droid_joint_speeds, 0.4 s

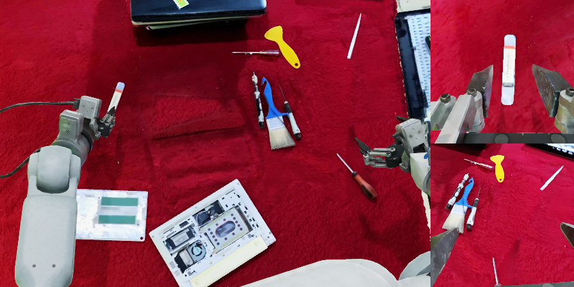R joints -120 57 54 117 31 -19 -14, 288 -384 224, 71 12 -70, 17 -99 0, 101. L joints 52 -66 -7 -71 -11 28 20, 557 168 81, 57 -34 -75, -52 -85 -1, 40. Camera 130 24 1329, 20 -6 -98, -30 -95 0

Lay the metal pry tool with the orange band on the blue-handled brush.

[-0.01, -0.02, 0.04, -0.02, 0.02, -0.01, -0.02, 0.00, -0.12, 0.00, 0.08, 0.19, 0.03, -0.05, 0.13, 0.61]
